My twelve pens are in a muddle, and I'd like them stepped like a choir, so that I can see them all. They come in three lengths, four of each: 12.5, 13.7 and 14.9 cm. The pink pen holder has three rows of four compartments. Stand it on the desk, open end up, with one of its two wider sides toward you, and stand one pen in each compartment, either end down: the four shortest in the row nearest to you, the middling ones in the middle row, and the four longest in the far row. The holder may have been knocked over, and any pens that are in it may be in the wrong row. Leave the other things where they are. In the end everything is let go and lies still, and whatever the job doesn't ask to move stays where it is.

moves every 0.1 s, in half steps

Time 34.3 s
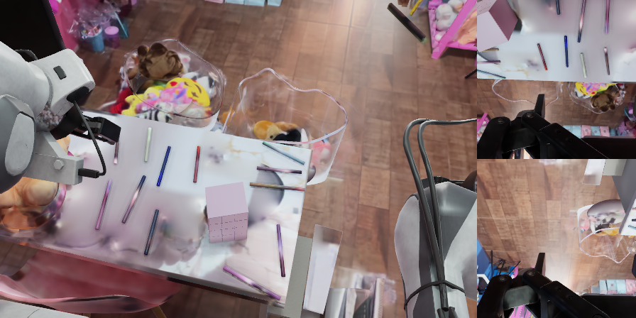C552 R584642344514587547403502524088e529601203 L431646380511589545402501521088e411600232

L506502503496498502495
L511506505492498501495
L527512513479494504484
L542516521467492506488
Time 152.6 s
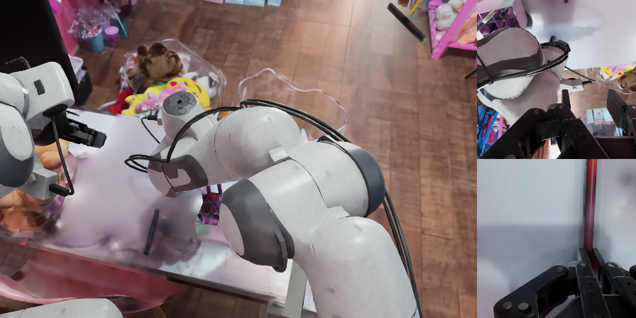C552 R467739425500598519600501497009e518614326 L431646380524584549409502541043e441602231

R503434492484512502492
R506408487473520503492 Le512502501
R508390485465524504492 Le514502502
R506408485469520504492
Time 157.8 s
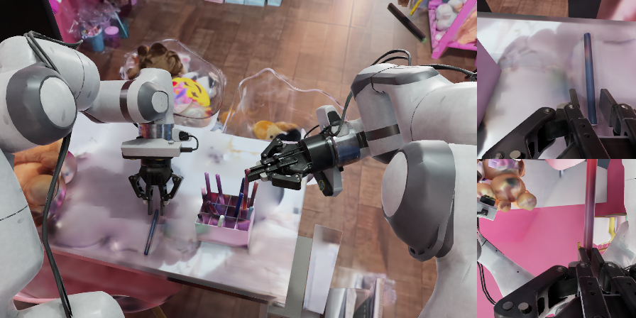C552 R501675379405511470529492405009e562590309 L445734392499569428401507508028e414608357

R501472488507504509492 L489506507504506515500
R501472490507502507492 L489504507504506515500
R501472490507502507492 L489504507504506515500
R501472490507502507492 L487504505504506515500
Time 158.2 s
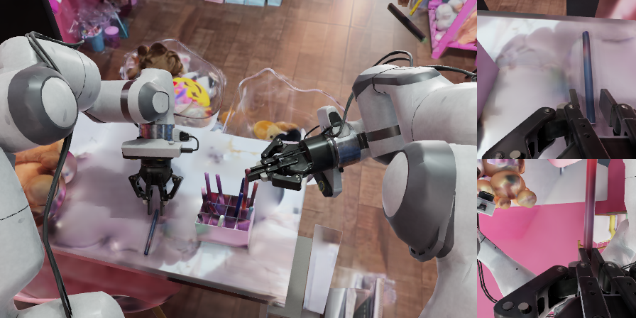C552 R501674379405509471529494404009e562590309 L445734393497570428401505509028e414608357

R501476490505502505492 L492502503505504513500
R501484492 L496500502503502508500
R501492494 L496498502
L494496501
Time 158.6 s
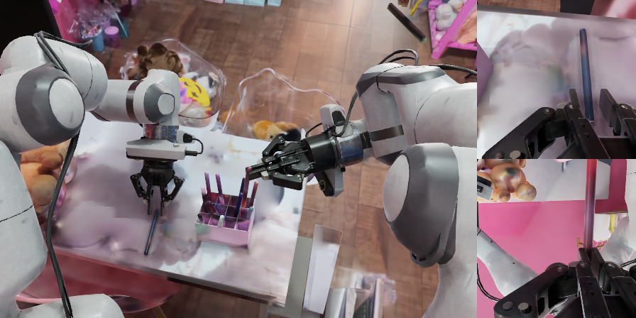C552 R501671378404509472528496404009e561588307 L445735393493570429401500511028e416608358

L494496501
R500504502 L496496500
R500504504 L498496498
R500504504 L500496498
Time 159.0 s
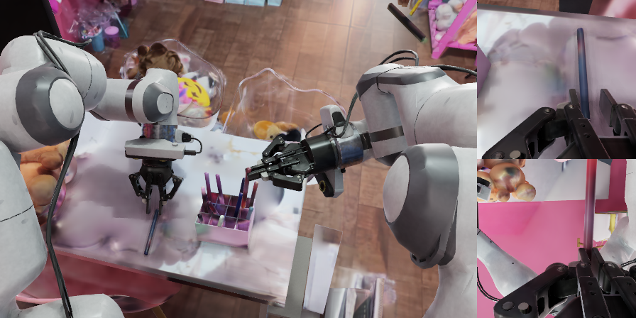C552 R501671377404509472528496404009e561588306 L444735394492570429401500510028e416608358

R500504504 L500496496
R500504504 L502498496
R500504504 L503500494
R500504504 L503500494
R500504504 L503500494
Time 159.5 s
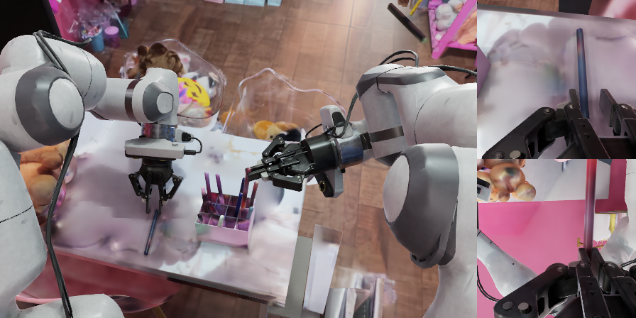C552 R501671377404509472528496404009e561588307 L444734394492570429401500511028e416608357

R500502504 L502500496
R500502504
R499500506
R500500504
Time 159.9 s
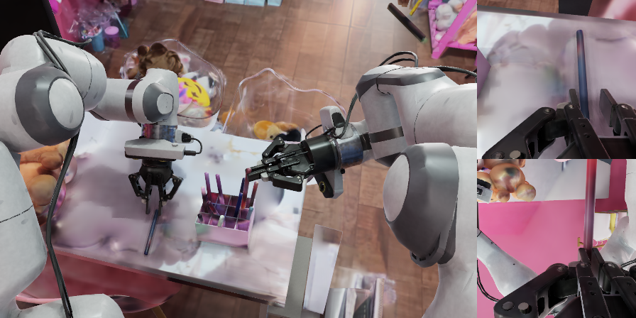C552 R501672377404508472528496404009e561588307 L444734393492570429401499511028e416607357

R500500504
hold
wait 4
R498506500 L502508500
R500514500 L502516500
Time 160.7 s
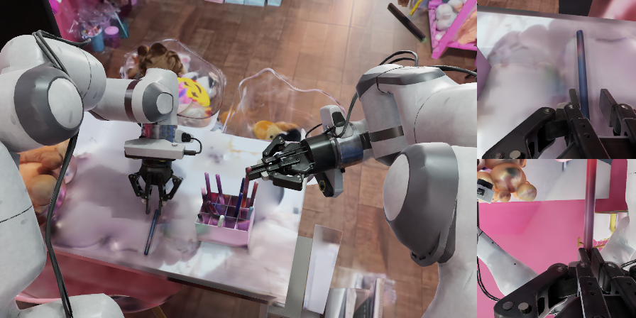C552 R501672378404508472528496404009e561589308 L444734393492570429401500511028e416607357

R500534500 L502522500
R500554500498500500492 L502526500
R500574500 L502528502
R500586500 L500528502
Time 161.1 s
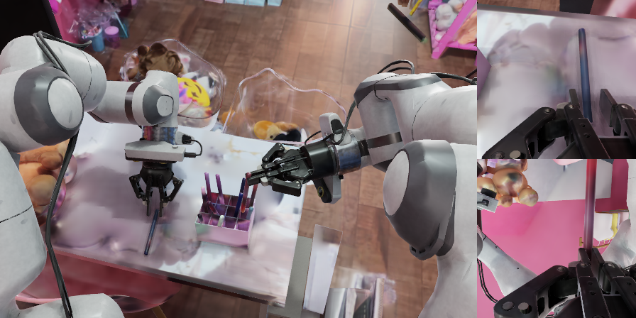C552 R501678378404507473527495404009e562591311 L444736392493571430401500511028e416607357

R500586498498498500492 L500528504500500500495
R500580498 L500526504500500500495
R502568498 L497522506500500502494
R502558498500494496492 L497520506
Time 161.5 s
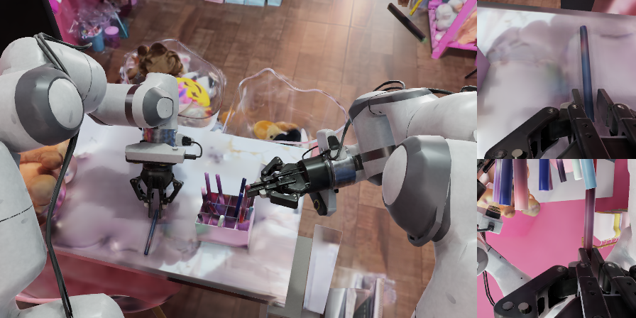C552 R501688378404505474526494404009e565597316 L444737392493571430401501510021e416608358

R502552496503494494492 L497518506500502502479
R500550496503494494492 L499518506500502502480
R501558494503496494492 L499516506500502502484
R499566494503496494492 L497516506500502502492
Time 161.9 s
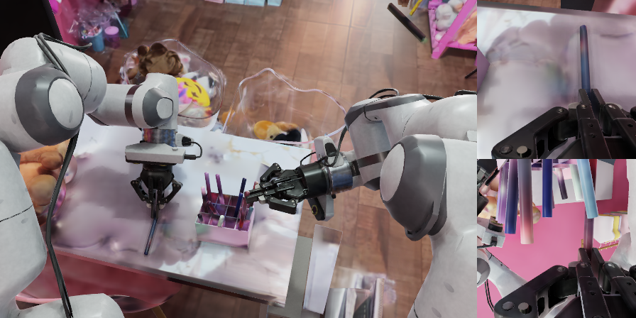C552 R501695379404505473526494404009e566601320 L444737392493571430401501510009e416608358

R499578492503496494492 L497514506500502502492
R499586492503496494492 L499514506500502502492
R501580492502494496492e516546532 L499506506
R503572492502494496492e517542528 L499496506502504500492
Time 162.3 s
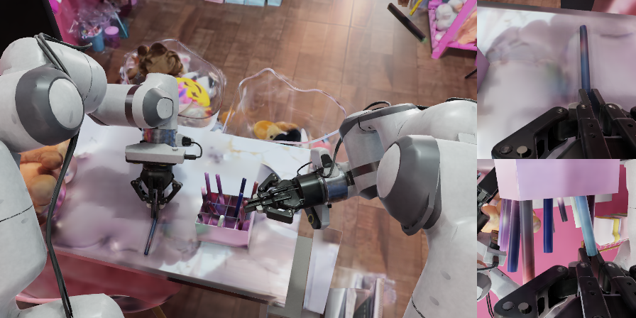C552 R500702378404504473527494404009e567605323 L444737392493571430401501510009e416608358

R505564495503496494492 L499474506508512499492
R507566495503498490492 L501454506514520498492
R507568495503498490492 L502430504524530499492
R507568495503498488492 L500410500532538500492
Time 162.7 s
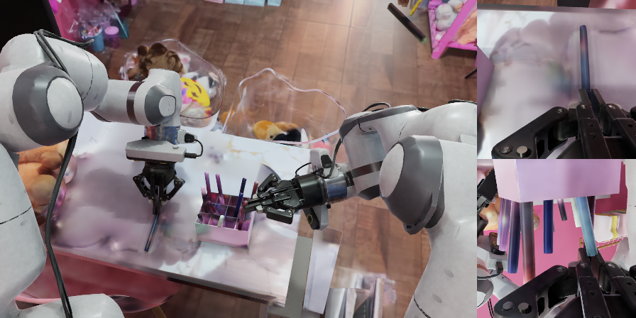C552 R500703378404502472528494404009e568607324 L446734394491575435402503518009e417604355

R507568495503498488515 L499398492536544498492
R507568495503498488515 L498392484539546497492
R510564497503498488514e521524511 L497392477539546495492
R516556498503498488505e523520507 L497394473537546492492
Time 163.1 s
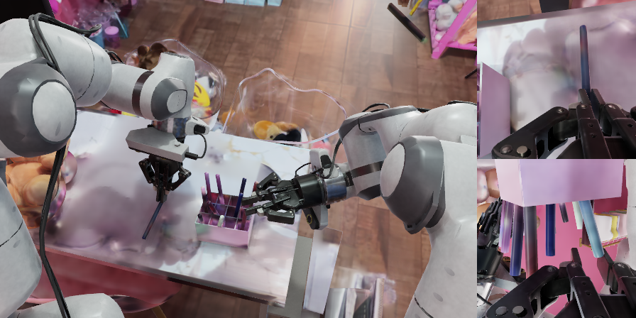C552 R500703378404502472528495404024e569608324 L450721395482586452408503539009e422590340

R529540497503498488500 L500394470537546490492
R538528503502500486500 L506396468536544488492
R544500503502502486500 L510400465534542486492
R548472506502504486500 L514404465534540486492
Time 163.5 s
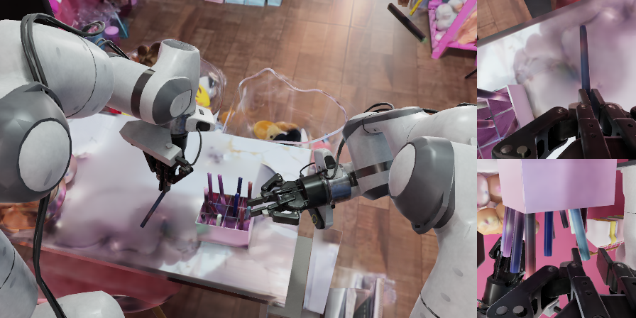C552 R503705379404505472527495404023e571608324 L454707394482594472420503559009e429579320

R540428501499506490500 L514420465530538485492
R533398492499508490500 L516432466528536485492
R524388485499508490500 L514450469522530486492
R517376474497510492505 L520458470520528486492
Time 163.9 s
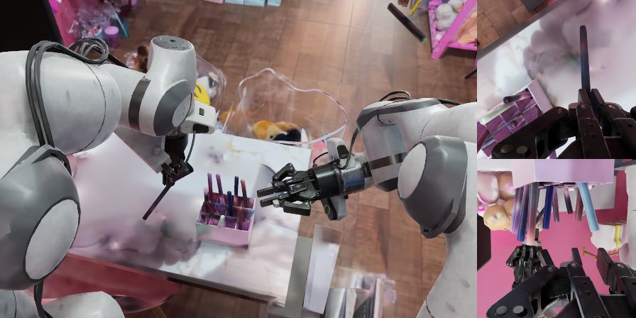C552 R509698381403510476524497403024e571602319 L458698391487598486432502573009e437574300

R513372471497512494505 L525462473518528484492
R512376469495512493500 L529466475516526484492
R514376465495516493500 L533464474518528482492
R516374466495518493500 L535462474519530480492
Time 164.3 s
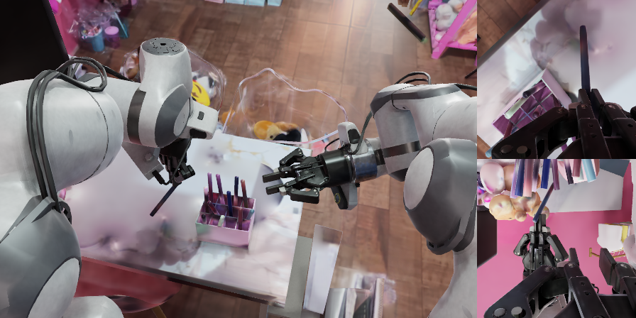C552 R511684381403513481519497402028e568592309 L463694389496600495443502582009e439574288

R516384464497518494500 L533466474516528482492
R525390459497522492506 L538460472519530478492
R534394456497526490506 L544458471521534476492
R549410447495534487510 L550454468521538472492
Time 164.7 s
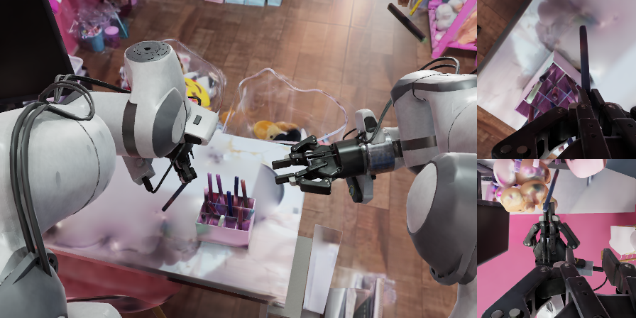C552 R516671379402518490510497401035e563583297 L469689387508600503457500590009e438575278

R561424441496540485505 L552454466522540470492
R570446436496546483508 L550460466520542468492
R574464434496550479500 L550466466516542468492
R572476434494552479505 L548476467512542467492
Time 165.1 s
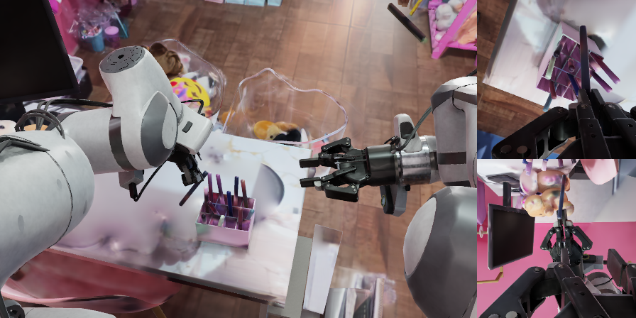C552 R528666374404526508490497401044e556576281 L477683383525596509477497597009e433576270

R570480436494552479500 L550482470508542465492
R566480439494550479500 L550488472504540464492
R557482444494548481500 L547492473502538466492
R540482452495540487500 L539494474499530474492
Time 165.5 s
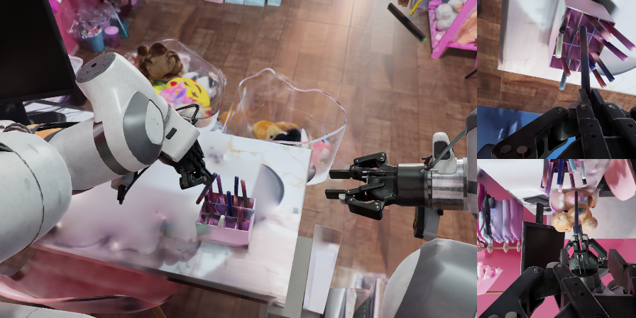C552 R540666368411537528469497405045e547573266 L482681381542590507496494600009e428576270

R529484457495536489500 L541496475497530475492
R522488464495534491500 L541496475495530475492
R520492470495532491500 L543494475495528475492
R515490474495528493500 L537494480494522479492
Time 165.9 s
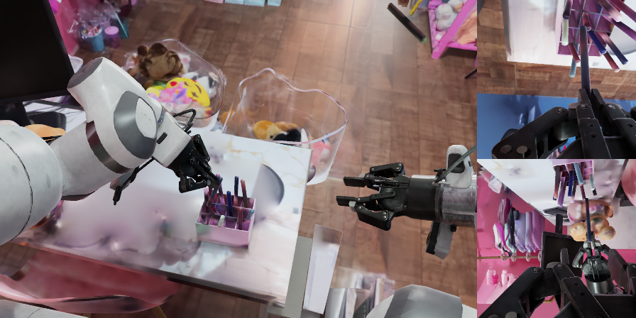C552 R545666364418543539456498410045e540573258 L486681379552585502508493599009e425575272

R511490475495526495500 L536492482494522481492
R507492479497524496500 L538492482494522483492
R506494481497526496500 L540492485494522481492
R504494480497524496500 L538490486494520481492
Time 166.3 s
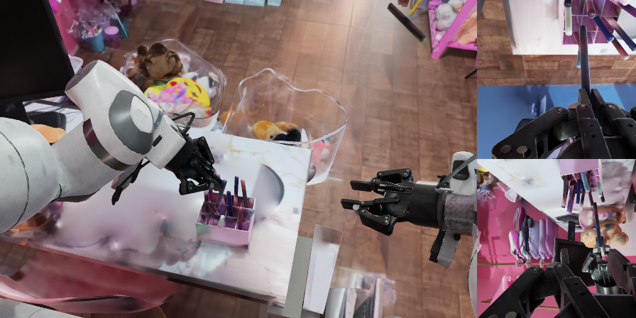C552 R548667363424547545448498414045e535574252 L488681377558581497517492598009e424575274

R502494480496522498500 L536488488494520483492
R500494482496522498500 L535488490494518483492
R498494486496518498500 L531486492493514487492
R495494487498514500500 L527488493493510491492
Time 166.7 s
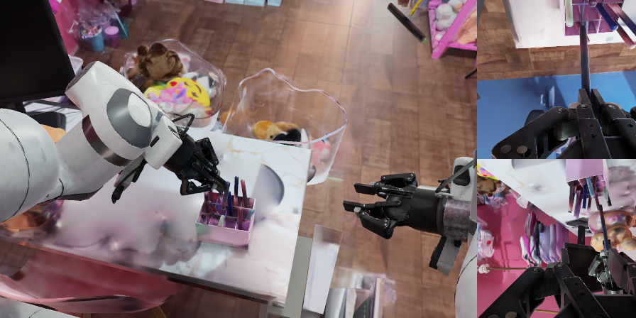C552 R549668362428549549443499418045e532575249 L490681376562578493523491597009e424574277

R493492487498510502500 L523488495493506493492
R495492489500508502500 L521488494493504493492
R495492489500508502500 L521488492495504493492
R495492491500508502500 L521488492495504495492
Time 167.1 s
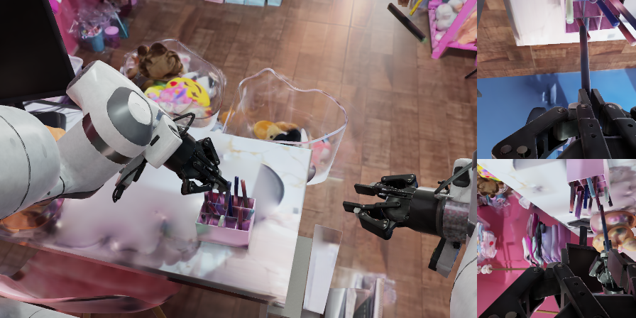C552 R549667362429549550442499419045e530576247 L491680376563577492524491597009e424574278

R495492491500506502500 L517490496495504495492
R495494493 L512494497
R497494496 L506498501
R498496498
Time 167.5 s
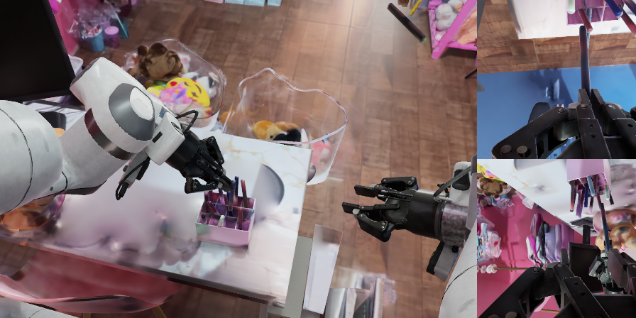C552 R548667361430549552440498420045e528577245 L493679376564576489525493596009e424574279

hold
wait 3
L498506498
L498514498
L498536500
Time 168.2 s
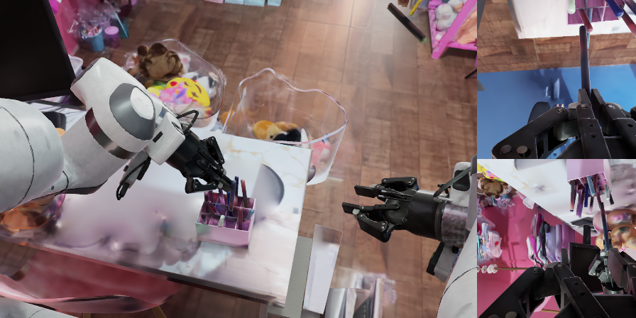C552 R548667361430549552439498420045e527577245 L493680376564576489525493597009e425574281

L498558500498500500492
L496574500
L494582503
R502498502 L493574505
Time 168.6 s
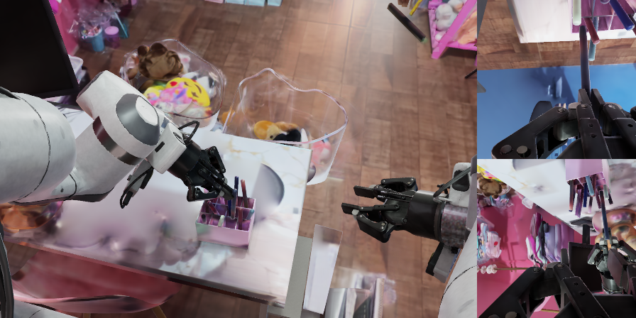C552 R548667361430549552440498420045e528577245 L494688375565574486526495597009e426573287

L493564505
L491556505
L491554505
L489562505
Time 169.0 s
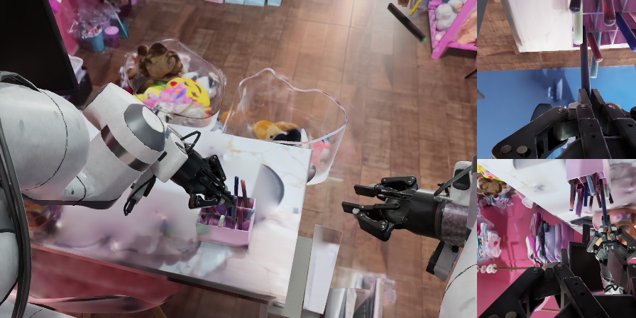C552 R548666361430549552440498420045e528577246 L494695376566574486526496597009e428573293

L489570505
L489580505
L489588505
L489582505
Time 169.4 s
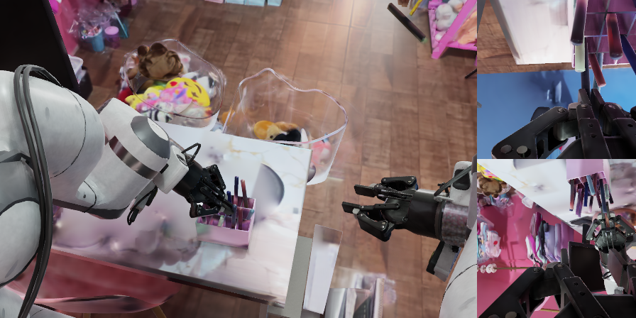C552 R548667361430549552440498420045e528577246 L493704376566574487525495597009e430574301

L489574505
L491554507
L493536509
L495522509
